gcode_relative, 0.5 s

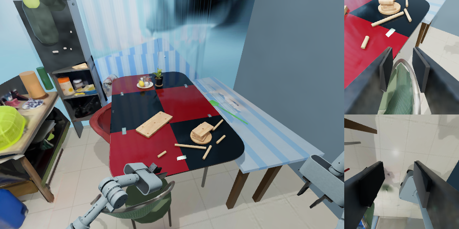R 501 -538 178, -2 7 -100, -93 -37 -1, 44. L 642 54 139, 58 -54 -61, -69 -72 -1, 30. Base. Head 0 36. Camera 166 1 836, 81 1 -59, 1 -100 0

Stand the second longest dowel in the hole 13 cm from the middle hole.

T1 G91 G1 X0.0 Y0.0 Z0.0 A0.0 B0.0 C0.0 S43.7
T2 G91 G1 X0.0 Y0.0 Z0.0 A0.0 B0.1 C0.0 S30.7
M100 (base) 21.5 -11.9 1.4
